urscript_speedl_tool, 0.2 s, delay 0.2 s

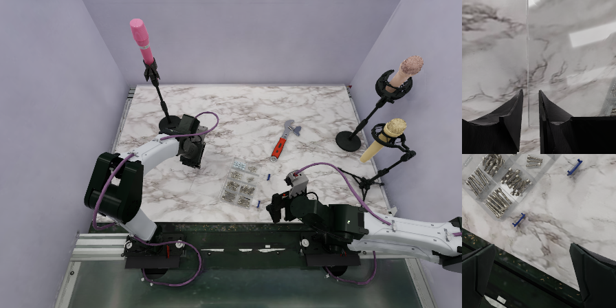R 167 745 241, -47 59 66, 88 21 43, 81. L -133 795 414, 21 93 30, 95 -12 -29, 17. Camera 840, 1 86 50, 100 -1 0

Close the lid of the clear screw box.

speedl(in_tool([0.000, 0.000, 0.000, 0.00, 0.00, 0.00]), a=5) # right
rq_move(20) # right
speedl(in_tool([-0.006, 0.001, 0.018, 0.00, 0.00, 0.00]), a=5) # left
rq_move(207) # left
